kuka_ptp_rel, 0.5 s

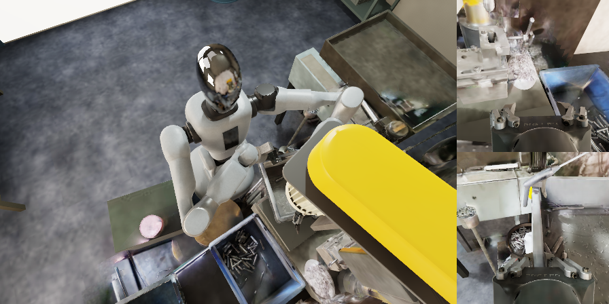R joints 16 80 -68 128 107 -28 46, 221 250 90, 17 74 -65, 97 -22 0, 20. L joints 143 32 -100 -117 -133 14 -48, 573 131 124, 70 -23 -68, -16 -97 16, 75. Camera 449 -196 1212, -32 16 -93, 45 89 0

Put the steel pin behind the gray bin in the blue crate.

R: GRIP(0.0)
L: PTP_REL {A1 -4.30, A2 -27.46, A3 0.50, A4 -11.28, A5 16.23, A6 6.80, A7 12.05}
L: GRIP(75.4)
